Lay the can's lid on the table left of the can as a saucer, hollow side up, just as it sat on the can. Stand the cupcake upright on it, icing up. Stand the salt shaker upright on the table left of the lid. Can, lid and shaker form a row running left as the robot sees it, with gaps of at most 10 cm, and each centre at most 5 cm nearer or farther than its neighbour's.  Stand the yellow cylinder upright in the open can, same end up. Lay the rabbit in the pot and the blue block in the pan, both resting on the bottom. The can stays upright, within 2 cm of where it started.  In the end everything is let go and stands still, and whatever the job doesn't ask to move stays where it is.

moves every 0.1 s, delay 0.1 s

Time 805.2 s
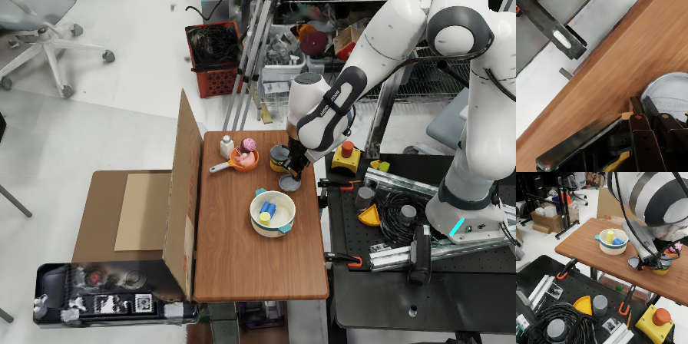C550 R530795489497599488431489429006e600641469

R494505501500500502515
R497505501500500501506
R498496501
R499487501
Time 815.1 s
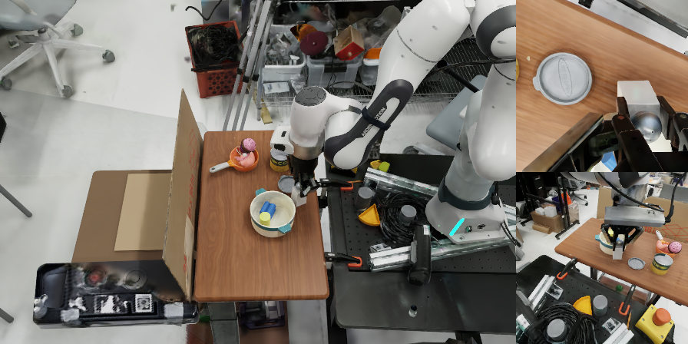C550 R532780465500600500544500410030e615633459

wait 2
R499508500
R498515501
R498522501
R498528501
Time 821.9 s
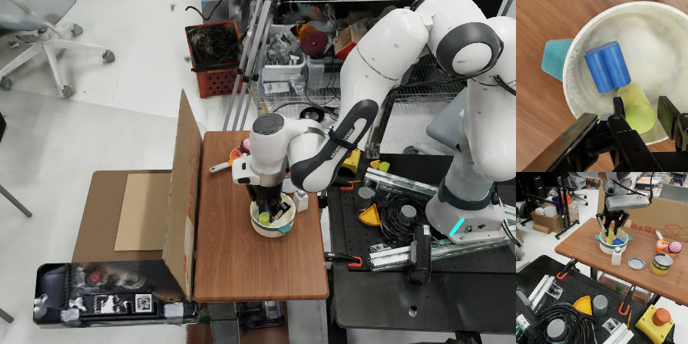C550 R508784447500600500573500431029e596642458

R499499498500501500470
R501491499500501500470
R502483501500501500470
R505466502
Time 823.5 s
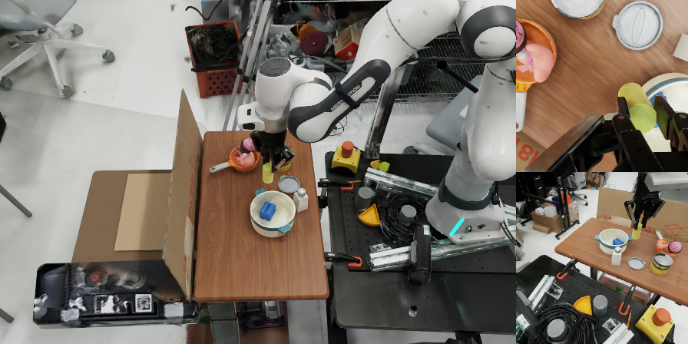C550 R512765482499600503571503429029e610635463

R528497567497497499490
R524501552497497499490
R519505540497497499490
R513509523496497499490
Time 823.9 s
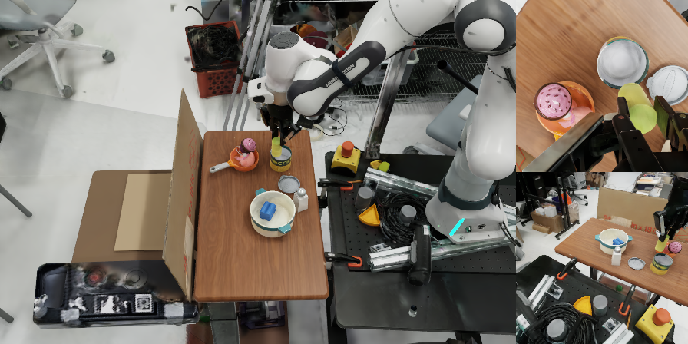C550 R517765501500600503571503429029e611635466

R508511511496497500490
R503509502497498500490
R500505498497498501490
R500502498497498501490
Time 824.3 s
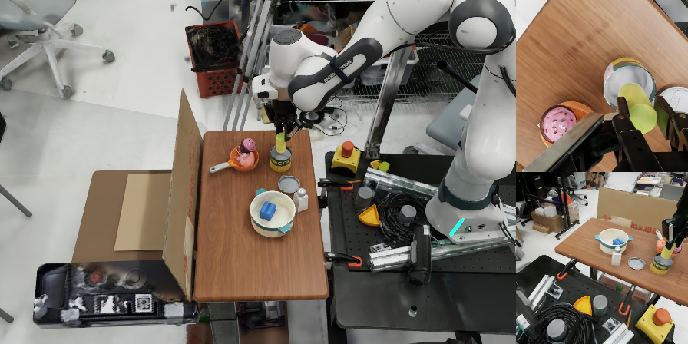C550 R520768506501600502571501430029e610636468

R499499498497498501490
R499499498497498502490
R499499498497498501490
hold
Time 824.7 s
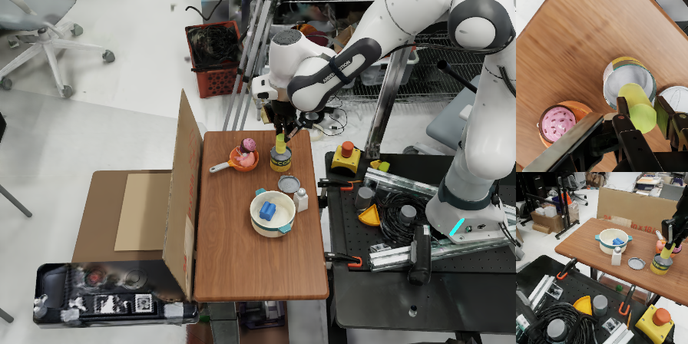C550 R520768506501600501571500430029e610636468

hold
hold
R501499498
R501499498
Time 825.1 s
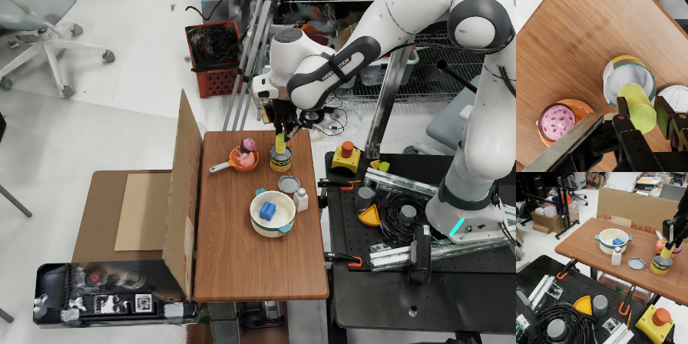C550 R520768506500600500572500431029e610636468

R501499498
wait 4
R500508502
R498517504
R498528505
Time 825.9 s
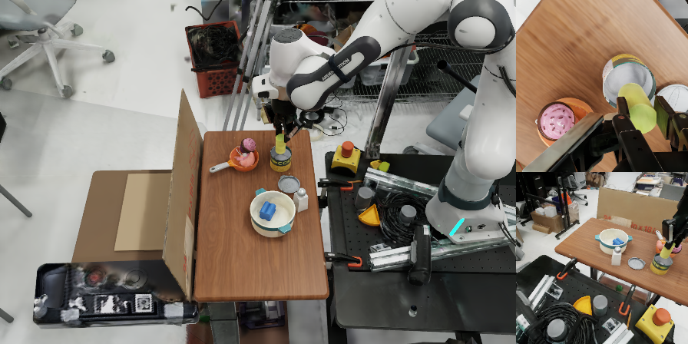C550 R520769506500600500572499431029e609637469

R497537505
R496540505
R497539503
R497527502
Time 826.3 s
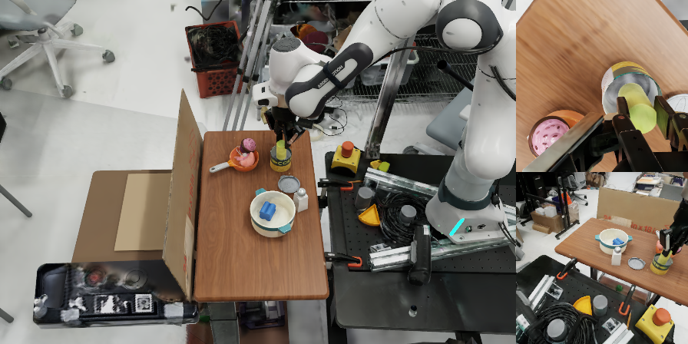C550 R520778507502600499572498430029e605639471

R496516502
R496507502
R495502502
R496501502500499502514
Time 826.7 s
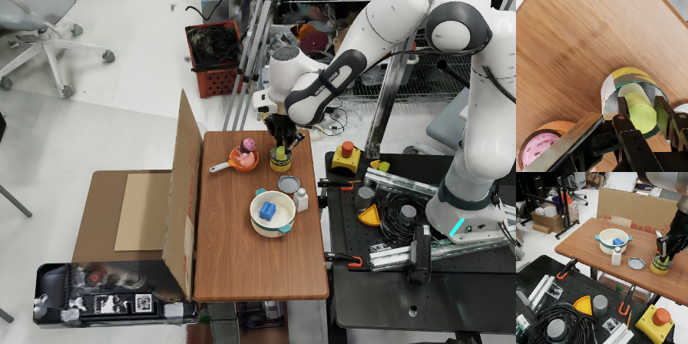C550 R521782507502600499572498430029e602640472

R496501502500499502514
R497502501500499502514
R499502501501500501508
R500496500
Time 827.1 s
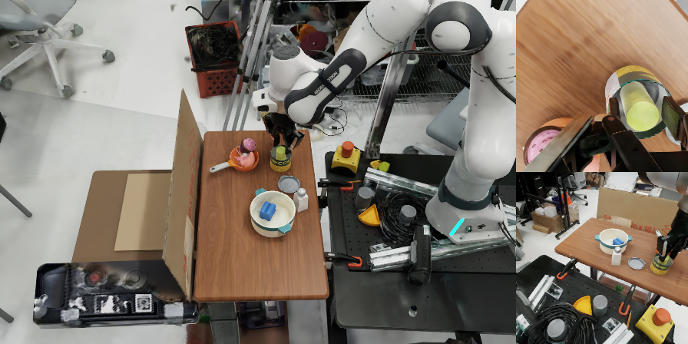C550 R519782507500600499572499431043e602640472

R501489499
R499484500500503501500
R498480500499506501500
R492480502496519503532
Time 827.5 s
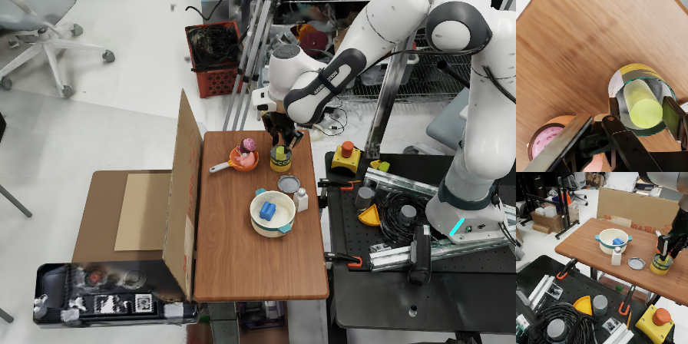C550 R518780508498600499572501430043e602640472

R488482504493530505532
R481486508489543505529
R476489510486551506520
R471492512483556505512
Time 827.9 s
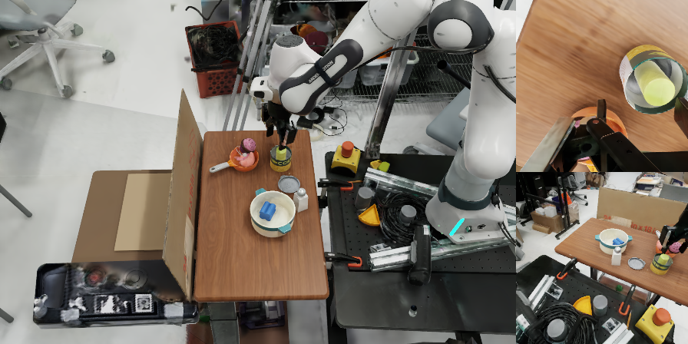C550 R513776510489599492543497410072e602640473

R468496512481558503500
R467500511480555501500
R467502509479551500500
R471504506480543499500
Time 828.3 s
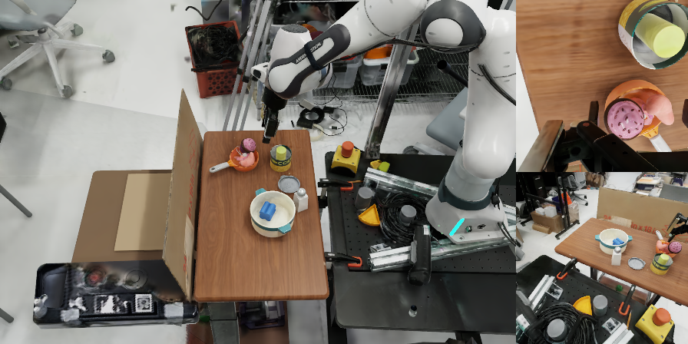C550 R504775514476596483490480403075e600642476

R475504504482536498500
R481505501486526498500
R486505498489518498500
R491503496492511498500
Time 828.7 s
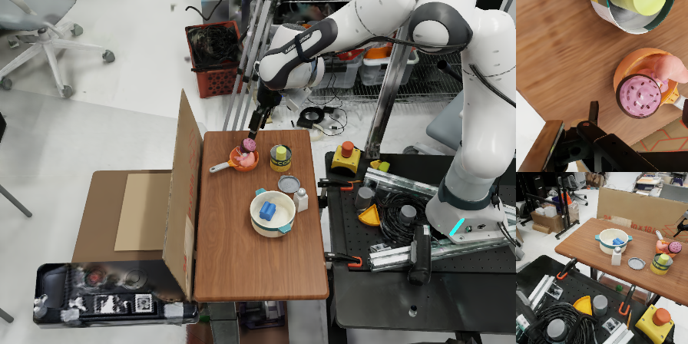C550 R498776516470593478463467413075e596645478

R495501495494507498500
R497499495495504498500
R498498495496503498500
R499498495496502498500
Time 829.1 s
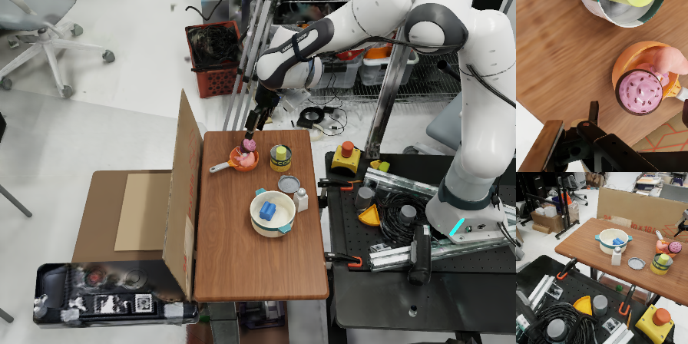C550 R497777516469592477459466416075e595646479

R499499494497502497500
R499499496497501498500
R500500498
hold
